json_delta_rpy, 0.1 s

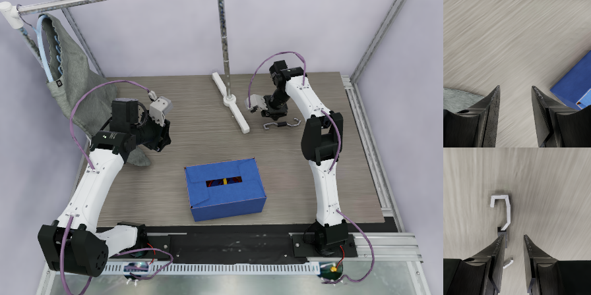R 495 -182 60, 9 27 -96, 97 18 14, 22. L 302 211 210, 62 -45 -65, -58 -81 0, 36. Camera -175 17 950, 51 1 -86, -1 -100 -2

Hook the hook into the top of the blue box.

{"right": {"position": {"x": 1.8, "y": 1.4, "z": -4.9}}}
